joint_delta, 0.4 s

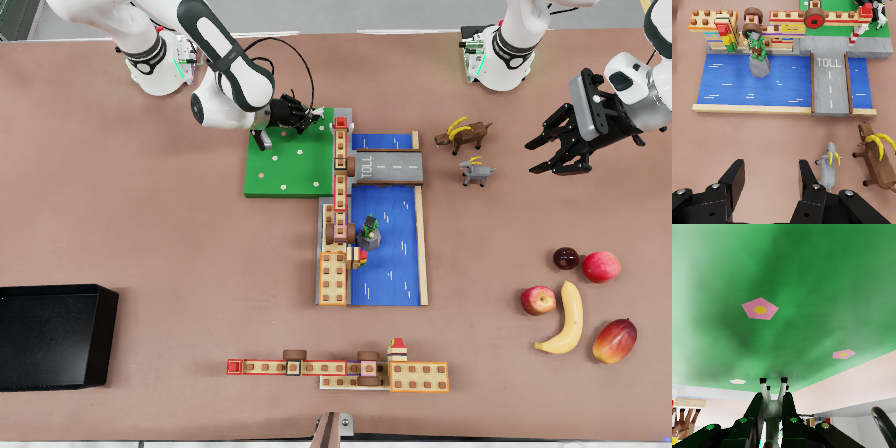R joints 32 18 21 -142 99 140 24, 176 -46 63, -37 70 -61, -89 -46 0, 18. L joints -19 -16 17 -130 -25 113 99, 468 418 333, 0 -48 -88, -100 0 0, 49. Camera 855 34 1047, -33 -1 -94, 0 100 -2

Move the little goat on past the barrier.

R500498502498498503505530 L504499501491494503483507
